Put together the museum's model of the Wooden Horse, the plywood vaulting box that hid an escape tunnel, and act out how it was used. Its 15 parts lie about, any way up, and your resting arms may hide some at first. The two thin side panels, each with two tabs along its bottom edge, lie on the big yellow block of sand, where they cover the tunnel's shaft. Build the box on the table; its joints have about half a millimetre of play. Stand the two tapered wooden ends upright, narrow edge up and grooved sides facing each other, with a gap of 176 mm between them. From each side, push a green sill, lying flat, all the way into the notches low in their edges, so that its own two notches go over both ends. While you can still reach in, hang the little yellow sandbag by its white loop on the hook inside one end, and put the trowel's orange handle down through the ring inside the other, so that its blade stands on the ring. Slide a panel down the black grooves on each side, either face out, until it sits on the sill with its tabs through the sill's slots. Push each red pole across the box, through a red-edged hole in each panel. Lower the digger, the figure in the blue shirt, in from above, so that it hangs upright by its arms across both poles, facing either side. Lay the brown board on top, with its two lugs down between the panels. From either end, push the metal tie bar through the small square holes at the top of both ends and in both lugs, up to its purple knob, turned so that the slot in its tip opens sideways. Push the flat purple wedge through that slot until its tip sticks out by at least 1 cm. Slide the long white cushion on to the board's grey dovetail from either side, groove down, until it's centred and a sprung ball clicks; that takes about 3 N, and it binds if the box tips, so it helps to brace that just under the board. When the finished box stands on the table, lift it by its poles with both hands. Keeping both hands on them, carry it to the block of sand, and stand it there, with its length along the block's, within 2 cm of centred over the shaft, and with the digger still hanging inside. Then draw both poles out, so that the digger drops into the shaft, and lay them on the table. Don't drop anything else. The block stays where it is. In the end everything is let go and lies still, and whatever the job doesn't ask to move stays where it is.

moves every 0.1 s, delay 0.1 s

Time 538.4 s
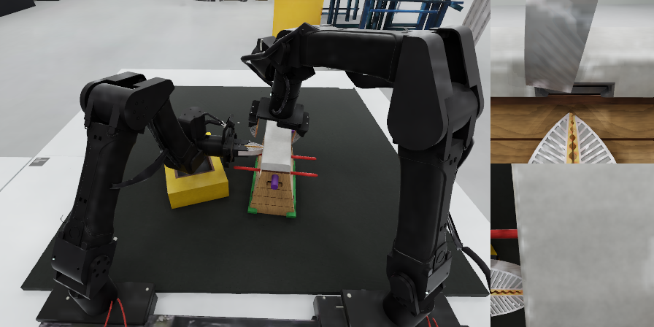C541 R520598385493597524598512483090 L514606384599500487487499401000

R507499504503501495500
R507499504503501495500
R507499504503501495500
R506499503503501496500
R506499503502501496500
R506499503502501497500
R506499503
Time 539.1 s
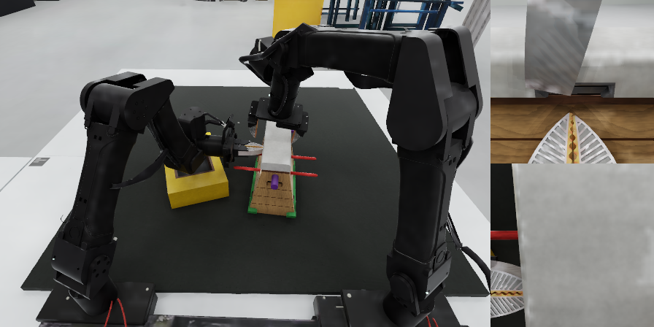C541 R520598385495596526598510483090 L514606384599500487487499401000

R505500502
R504500501
R504500500
R503501499
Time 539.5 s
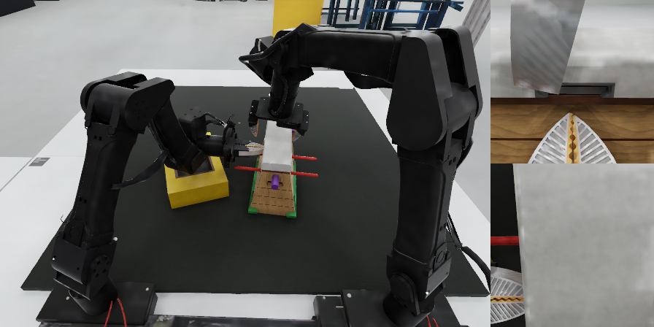C541 R521597386496596527598509483090 L515606384599500487487499401000

R503501499
R502501499
R502501499
R502501499
R502501499
R501501499
hold
R501501498
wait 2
R503501497499499498500 L495499500
R504501496498498496500 L491499501
R505501496499498495500 L490498501500501499500
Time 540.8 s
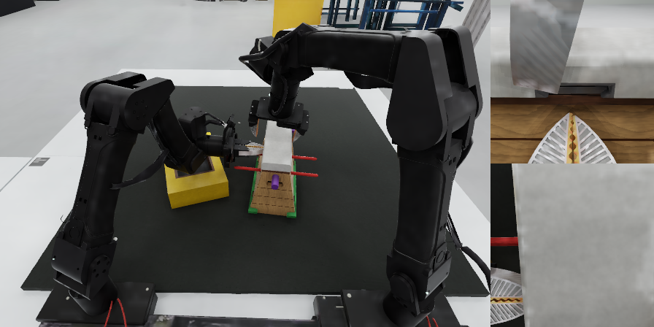C541 R521597386496596528598509483090 L515606384599500487487499401000

R505501497499498495500 L488499502
R506501497499497494500 L485499503
R505501496498497494500 L484499503
R504501497498497494500 L484500504
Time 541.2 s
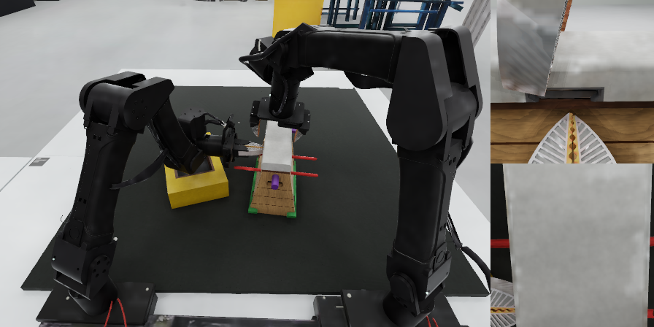C541 R522598386499596528598506483090 L514605383599500485485499401000

R502500497498497495500 L484500506
R501500498499497496500 L484499506
R500499498499497497500 L486499506
R499499498499497497500 L487500505
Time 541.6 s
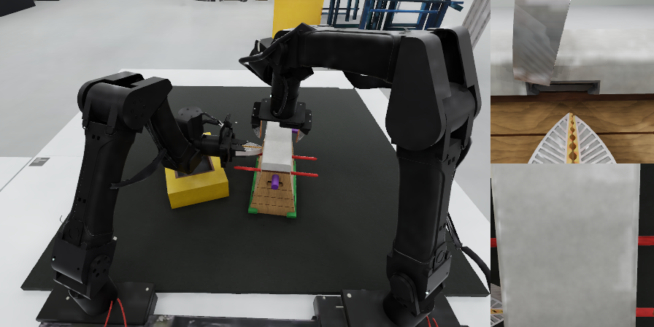C541 R524598386502596527599503484090 L512605383599500485485499401000

R498499499499498498500 L489500505
R498500499 L490500505
L490500505
L489500505
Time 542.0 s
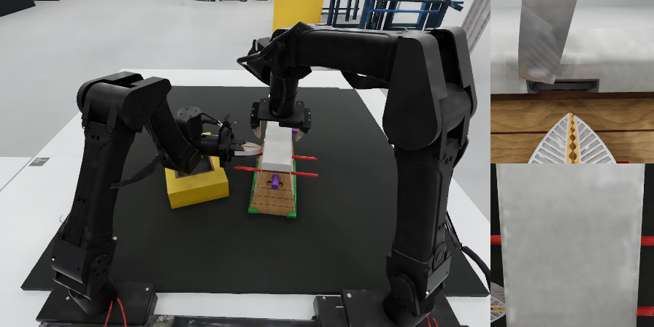C541 R523597386503596527599501486090 L512605383599500485485499401000

L491500505
L494501502
L499502500
L500502499
